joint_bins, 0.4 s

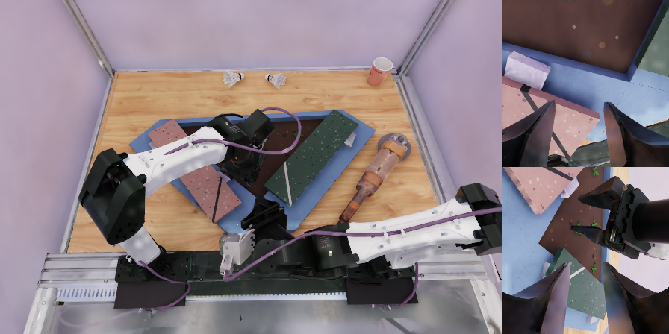R joints 96 77 50 -17 48 -36, 107 20 187, 68 57 -46, 54 2 84, 32. L joints -49 96 74 -52 -7 -20, 230 61 107, 26 -13 -96, -45 -89 0, 47. Camera -122 44 838, 46 -1 -89, -2 -100 0

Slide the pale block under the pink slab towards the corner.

139 171 125 189 148 98 93 137 142 144 111 131 156 181
